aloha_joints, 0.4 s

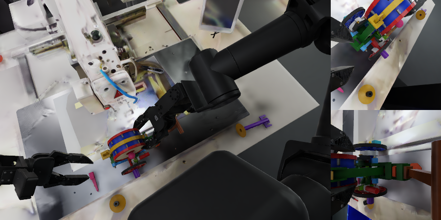R joints 61 -134 -53 -132 98 -24 -7, 311 16 141, 3 64 -77, -100 1 -3, 62. L joints 53 116 24 -98 28 -47 -50, 306 213 136, -28 -64 -72, -70 65 -30, 45. Camera 137 14 757, 35 -19 -92, -47 -88 0
[0.932, 2.029, 0.416, -1.713, 0.494, -0.827, -0.872, 0.42, 1.061, -2.331, -0.924, -2.304, 1.706, -0.426, -0.127, 0.57]

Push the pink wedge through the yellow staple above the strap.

[0.843, 2.051, 0.516, -1.906, 0.037, -0.721, -0.846, 0.43, 1.061, -2.331, -0.924, -2.304, 1.706, -0.426, -0.127, 0.19]
